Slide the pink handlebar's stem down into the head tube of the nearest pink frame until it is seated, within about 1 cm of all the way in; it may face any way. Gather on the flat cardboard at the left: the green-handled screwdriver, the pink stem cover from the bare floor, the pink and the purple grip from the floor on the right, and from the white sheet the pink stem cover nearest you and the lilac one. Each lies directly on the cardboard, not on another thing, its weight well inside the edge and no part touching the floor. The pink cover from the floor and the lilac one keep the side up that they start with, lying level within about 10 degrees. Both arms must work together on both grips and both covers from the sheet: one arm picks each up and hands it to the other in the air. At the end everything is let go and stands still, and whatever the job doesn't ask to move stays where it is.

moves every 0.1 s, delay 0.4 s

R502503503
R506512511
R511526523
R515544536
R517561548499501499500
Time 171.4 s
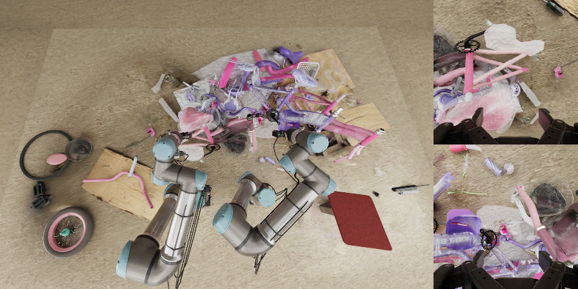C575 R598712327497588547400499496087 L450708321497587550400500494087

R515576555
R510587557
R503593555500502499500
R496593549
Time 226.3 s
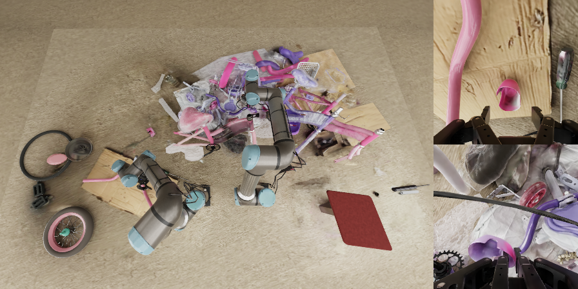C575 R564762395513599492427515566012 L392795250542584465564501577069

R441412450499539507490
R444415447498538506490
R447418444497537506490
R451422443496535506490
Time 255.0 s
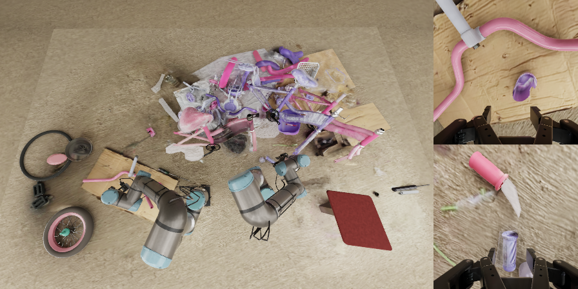C575 R619799294484598513438500422054 L335786233464593496566522428065

L513513590531469459500
L516507591529466457500
L514501576523471462500
L511499552515479473500
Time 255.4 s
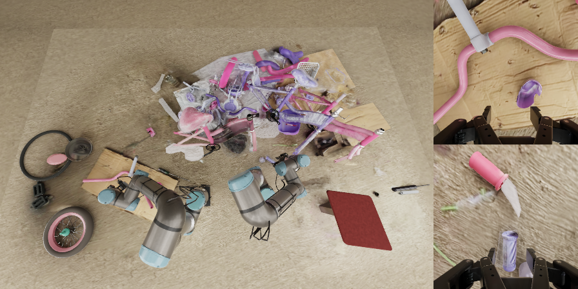C575 R619799294484598513438500422054 L336787240474596503574522436065

L507499531509487483500
L504500516504493491500
L502501507502497495500
L501501503
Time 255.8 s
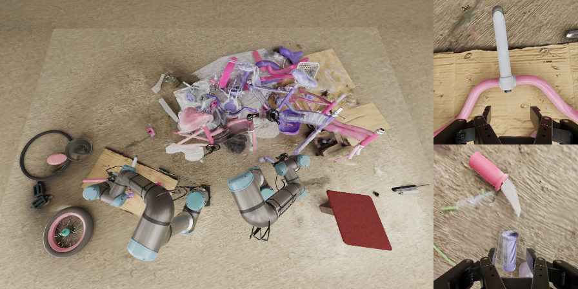C575 R619799294484598513438500422054 L339789261503597523592506461065

L501502501
L500502501
hold
hold
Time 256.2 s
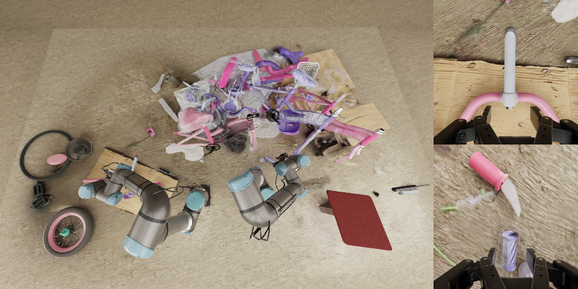C575 R619799294484598513438500422054 L340788264509596527594500467065

hold
hold
hold
hold
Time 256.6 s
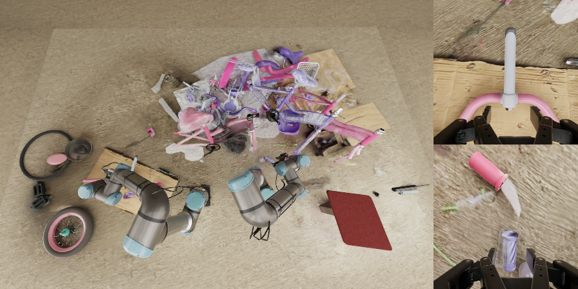C575 R619799294484598513438500422054 L340789265510596527595499467065

L500513501
L502537502500499500500
L504549502
L504544502
L503531501
L502518501
L502509500
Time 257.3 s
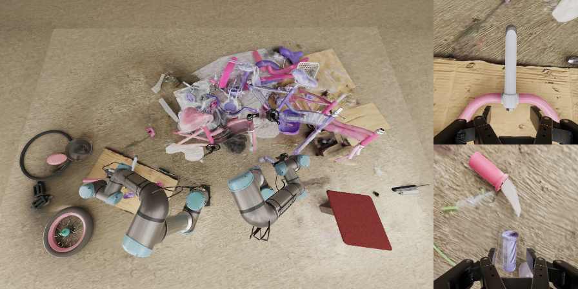C575 R619799294484598513438500422054 L340793265510596527594500467065

L501505500
L501503500
hold
hold
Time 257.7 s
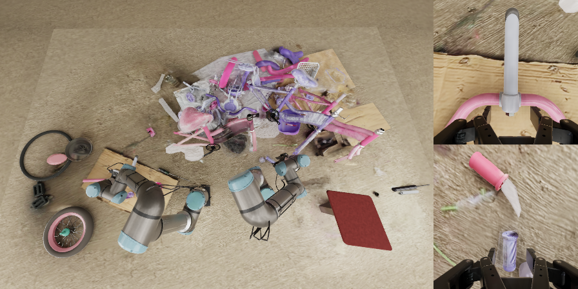C575 R619799294484598513438500422054 L340801265509596527595500468065

hold
hold
hold
L500499500500500500460
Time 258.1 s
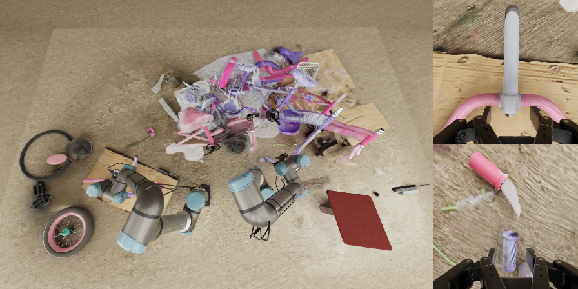C575 R619799294484598513438500422054 L340801265510596527595500468065

L500499500500500500460
L500499500500500500460
hold
L500499500500500501460
L500499500500500501466
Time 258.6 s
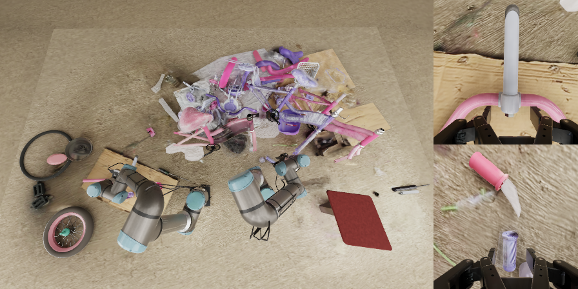C575 R619799294484598513438500422054 L341801265510596527595499468065

L500499500500500501473
L500499500500500501473
L499499500500500500473
hold
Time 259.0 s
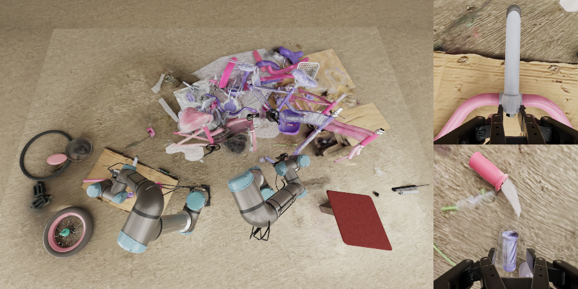C575 R619799294484598513438500422054 L341801265510596527595499468026

hold
hold
hold
L500494500
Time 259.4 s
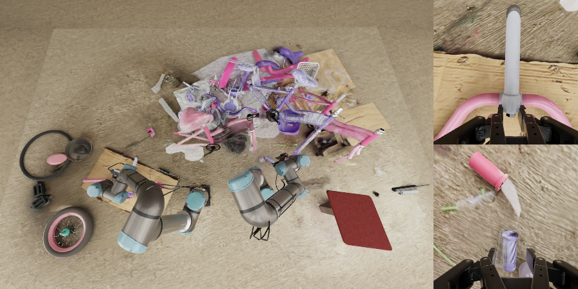C575 R619799294484598513438500422054 L341801265509596527595500468026

L500489500
L501483500
L500478500
L500481500
L500480500
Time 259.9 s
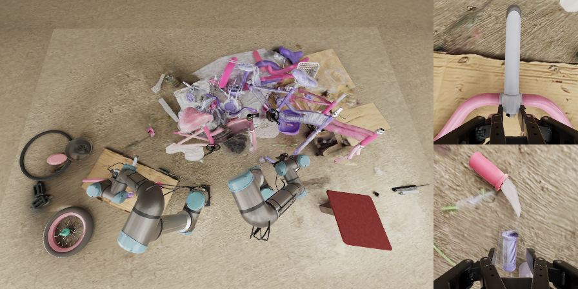C575 R619799294484598513438500422054 L341801265510596527595499468026

L500480500
L500478500
L500476500
L500480500
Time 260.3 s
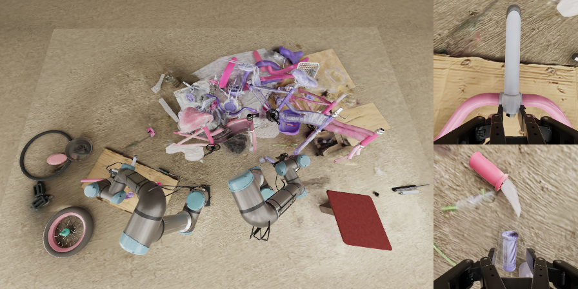C575 R619799294484598513438500422054 L341796265510596527595499468026

L501486500
L501491500
L501496500
L500498500
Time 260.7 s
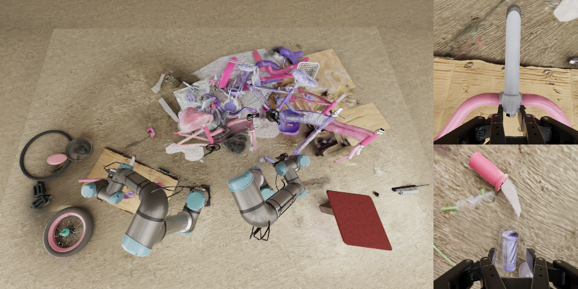C575 R619799294484598513438500422054 L340791265510596527595499468026

hold
hold
hold
L500496506500501502490
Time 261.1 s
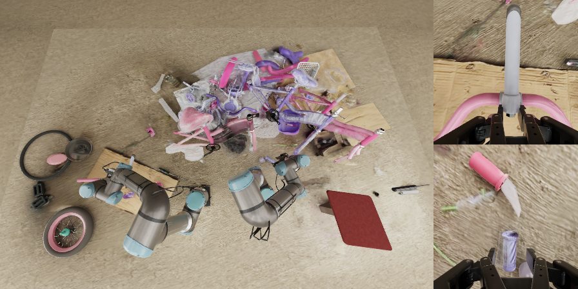C575 R619799294484598513438500422054 L341789265510596527595499468026

L502484524502505506490
L506466551504511512490
L515445582507519519490
L528422612510526526490
L526433595509522522490
L542417611513526526490
L535438582510520519490
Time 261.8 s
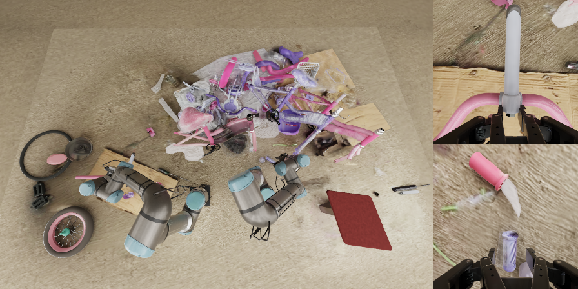C575 R619799294484598513438500422054 L341784273505596529593506463026

L555418599514525523490
L545437575511519517490
L569416591516524522490
L556435569513519517490
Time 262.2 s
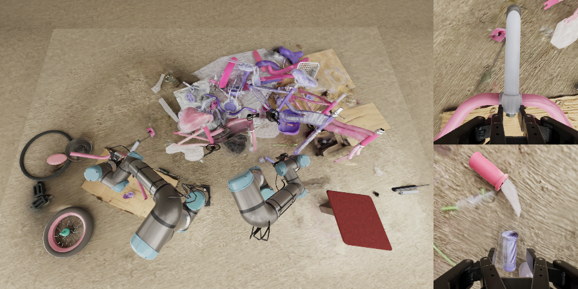C575 R619799294484598513438500422054 L348765298492592537580528446026

L580414580519524521490
L564434559515519516490
L587415566520523518490
L568435548515518513490
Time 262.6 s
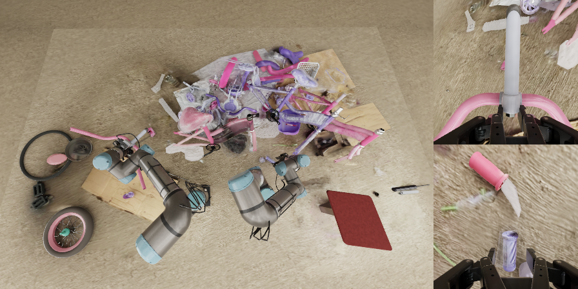C575 R619799294484598513438500422054 L361747319485586549563547438026

L588420550520521515490
L600412545522523516490
L583429534519519513490
L586428527520519512490
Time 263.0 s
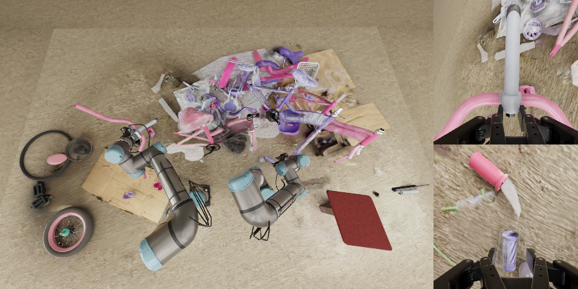C575 R619799294484598513438500422054 L379729335484575564543564436026

L577437518518517509490
L564448512515514507490
L545464507510510505490
L527479504506506503490
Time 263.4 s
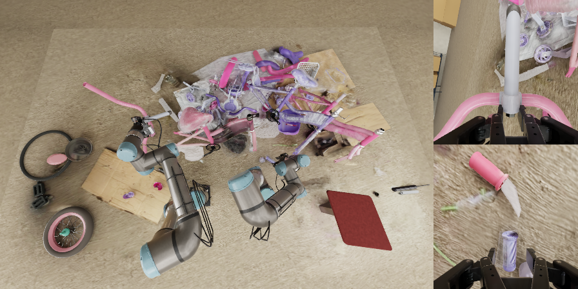C575 R619799294484598513438500422054 L400710345488562578524578442026

L514490502503503502490
L506496501
L503499501
hold
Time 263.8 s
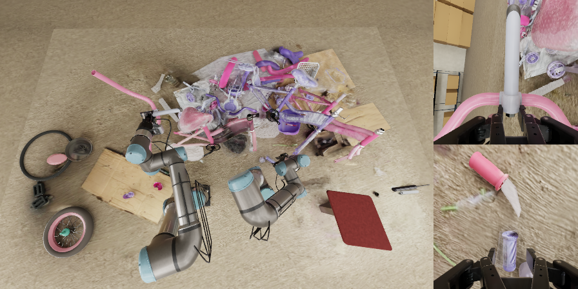C575 R619799294484598513438500422054 L414698347494552585514585449026

hold
hold
hold
hold
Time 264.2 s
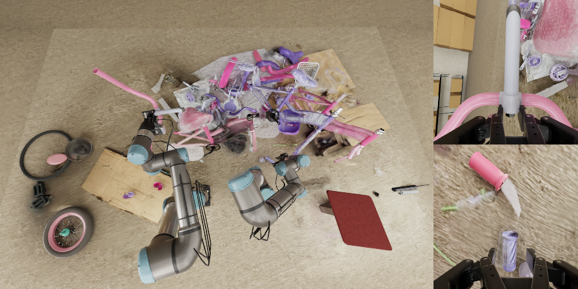C575 R619799294484598513438500422054 L416697348494551586512586450026

L503499503501501501490
L512496511502505504490
L528492524504512509490
L548487538507520514490
L571481551510527520490
L594475560514534526490
L616472564519539530490
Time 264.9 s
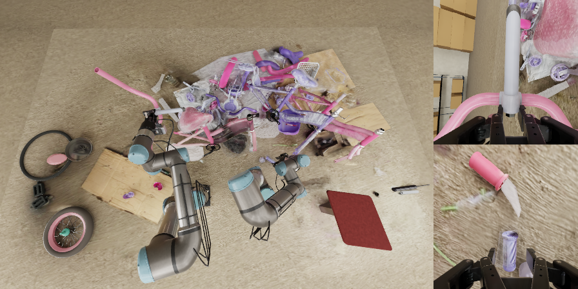C575 R619799294484598513438500422054 L418697349495550587510587451026

L596477549516531524490
L610476547519534526490
L625475542523536528490
L602480531519529523490
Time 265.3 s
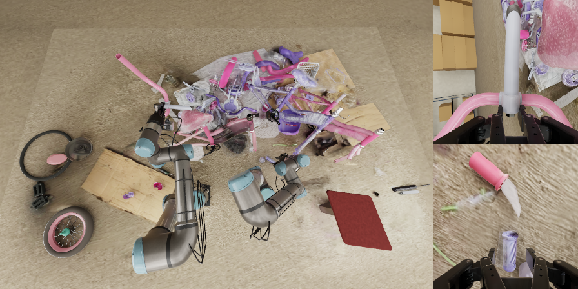C575 R619799294484598513438500422054 L435692362508542590483590460026

L620478527523532525490
L632477520526533526490
L608481513522526520490
L621480506525528521490
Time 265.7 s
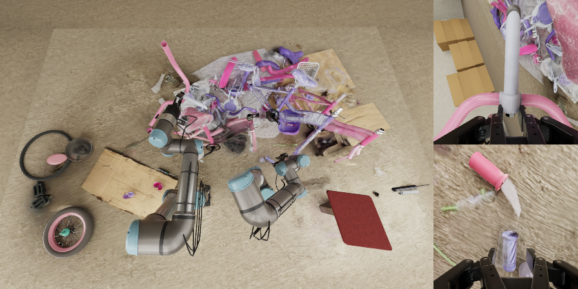C575 R619799294484598513438500422054 L463687373527531591455588484026

L627481498528528521490
L601485496523523516490
L607485489525523516490
L604486483525522515490
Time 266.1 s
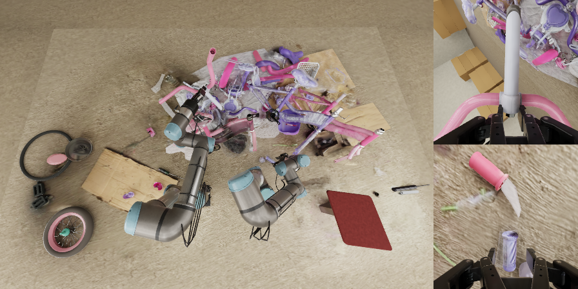C575 R619799294484598513438500422054 L491682377544520588438577513026

L602487479525521514490
L592489477523519512490
L571491481518514508490
L547494486512510505490
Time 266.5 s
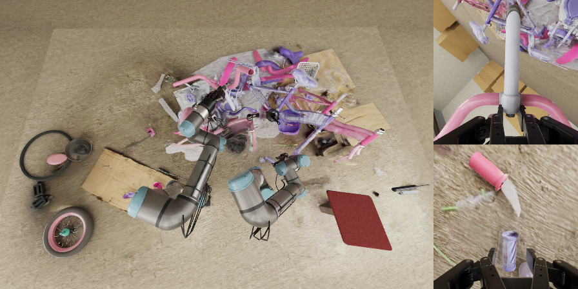C575 R619799294484598513438500422054 L517678376559510580433562541026

L527496492507506503490
L514498496504503501490
L507498498
L503499499
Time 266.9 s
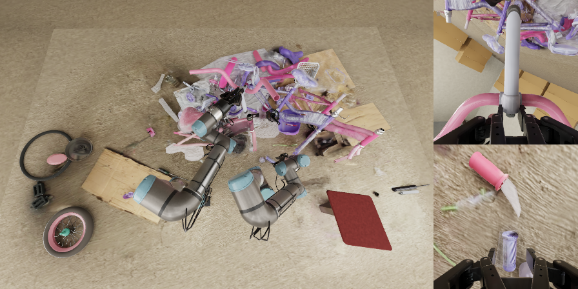C575 R619799294484598513438500422054 L538676371570503572436547561026

hold
hold
hold
hold
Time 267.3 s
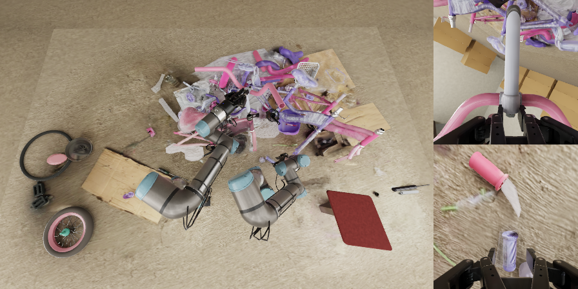C575 R619799294484598513438500422054 L541675370571501570437544564026

L500503499
L500506498
L500508498
L501511497
L501511498
L501511498
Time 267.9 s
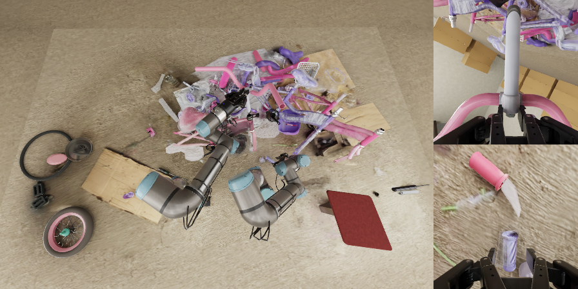C575 R619799294484598513438500422054 L541675370571500570437544564026

L502510498
L502509498
L502508498
L501507498
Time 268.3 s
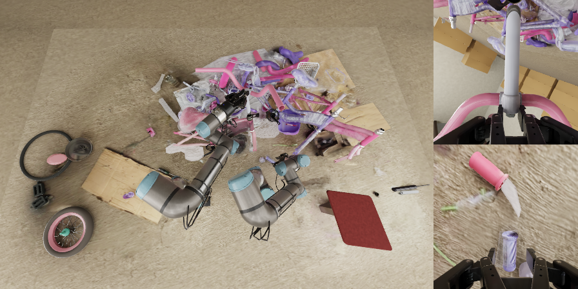C575 R619799294484598513438500422054 L541677369571500570437544564026

L501507498
L501507498
L501506498
L501506499
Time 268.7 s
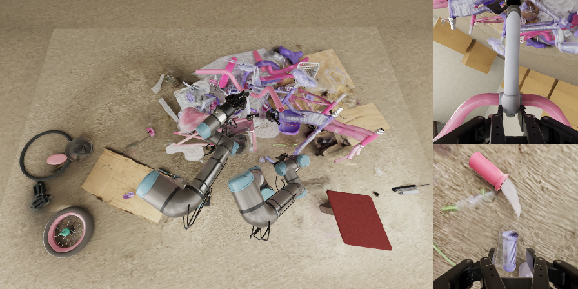C575 R619799294484598513438500422054 L542679369571500570437544564026

L501506499
L501506499
L501506499
L501505499
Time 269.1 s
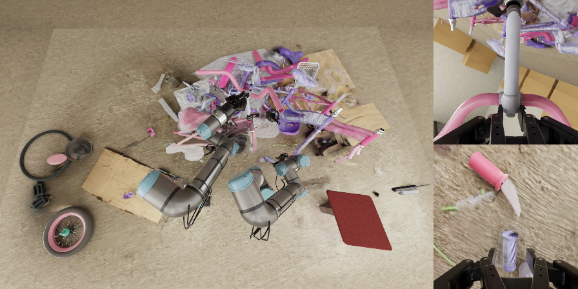C575 R619799294484598513438500422054 L542680368571500570437544564026

L501505499
L501505499
L501505499
L501505499
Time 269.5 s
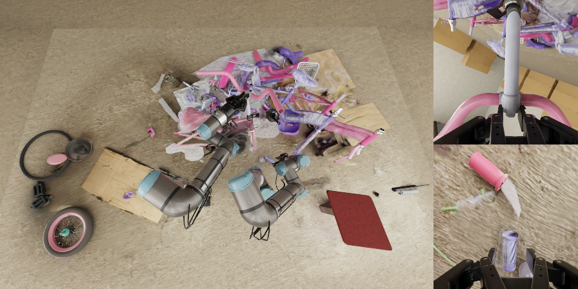C575 R619799294484598513438500422054 L543681368571500570437544564026

L501505499
L501504499
L500503499
L500503499
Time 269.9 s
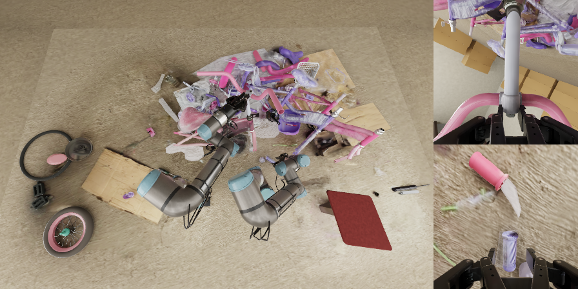C575 R619799294484598513438500422054 L543682368571500570437544564026

L500502500
hold
hold
L501506498
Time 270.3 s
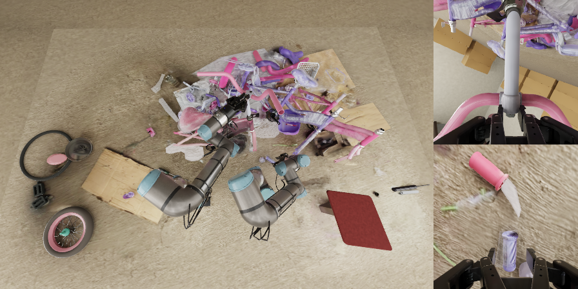C575 R619799294484598513438500422054 L543683367571500570437544564026

L503511497
L505516495
L507519494
L508521494
L508522494
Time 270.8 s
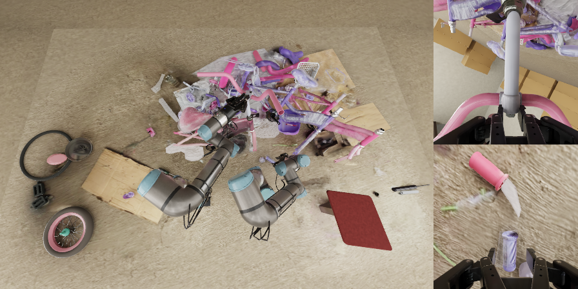C575 R619799294484598513438500422054 L543684367571501570437544564026

L508522493
L508522493
L506517495
L506517495
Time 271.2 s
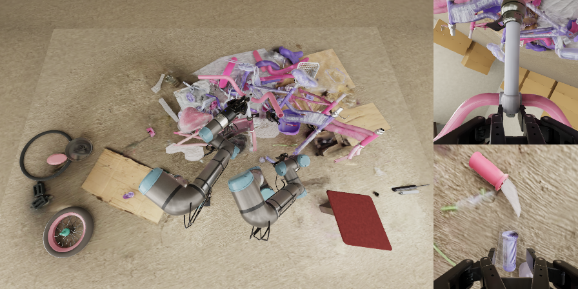C575 R619799294484598513438500422054 L545688366571501570437544564026

L506517495
L507519494
L508520494
L508521494
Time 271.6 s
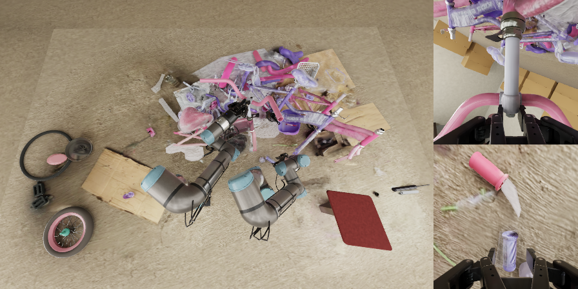C575 R619799294484598513438500422054 L547693364571501570437544564026

L508520494
L506516495
L506515495
L505514495
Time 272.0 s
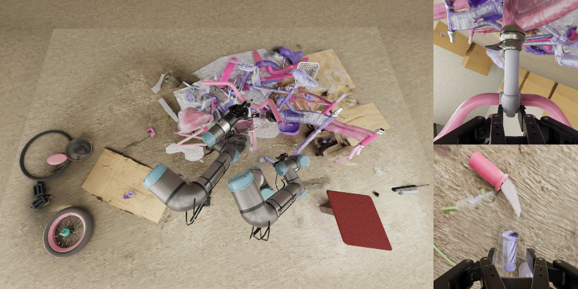C575 R619799294484598513438500422054 L548698363571501570437544564026

L505514496
L505514496
L505513496
L504512496
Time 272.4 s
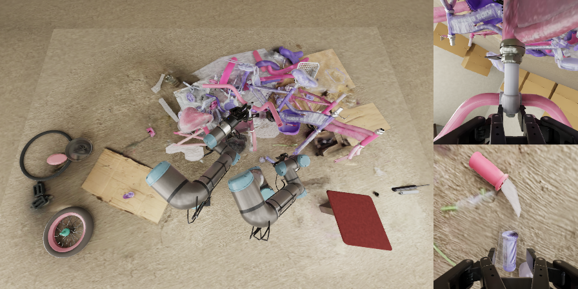C575 R619799294484598513438500422054 L550702362571501570437544564026

L504511497
L503508498
L503507498
L503507498
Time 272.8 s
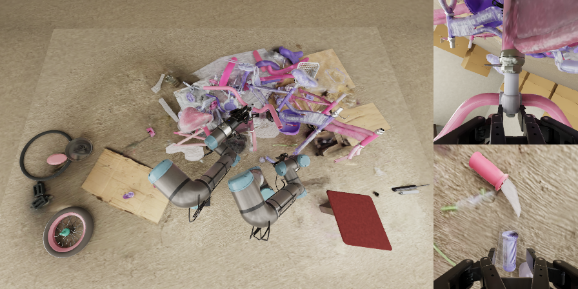C575 R619799294484598513438500422054 L551705361571501570437544564026

L503506498
L503506498
L502506498
L502506498
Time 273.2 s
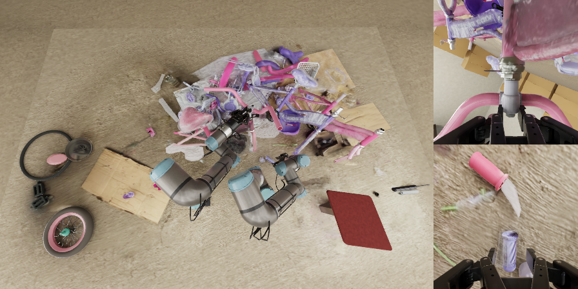C575 R619799294484598513438500422054 L552707360571501570437544564026

L502505499
L502504499
L502504499
L502504499
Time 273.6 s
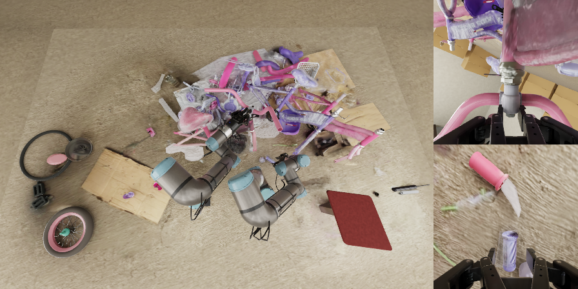C575 R619799294484598513438500422054 L552709359571501570437544564026

L502504499
L501503499
L501503499
L501503499
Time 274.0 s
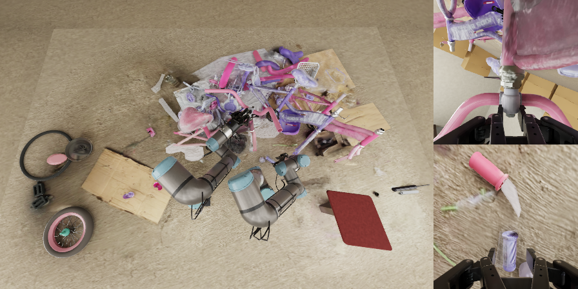C575 R619799294484598513438500422054 L553710359571501570437544564026

L501503499
L502504499
L502504499
L502504499
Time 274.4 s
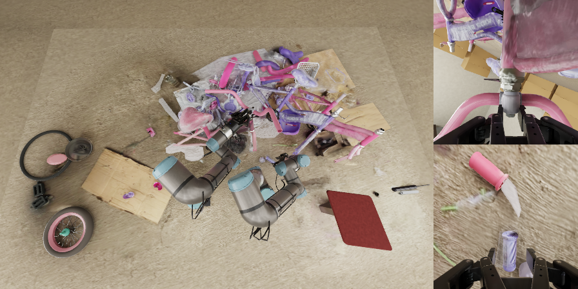C575 R619799294484598513438500422054 L553711359571501570437544564026

L502503499
L502503499
L502503499
L502503500
